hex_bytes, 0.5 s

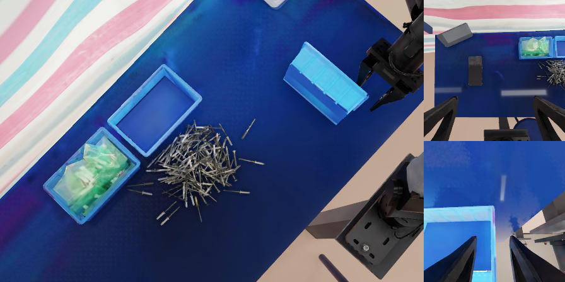R 274 902 255, -44 77 -47, 71 -2 -70, 39. L -223 641 -127, -36 88 33, 69 1 72, 90. Camera 959, 0 98 19, 100 0 0

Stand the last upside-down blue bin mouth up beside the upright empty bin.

7A37FC87F7E57E27FD936800800800800800800000
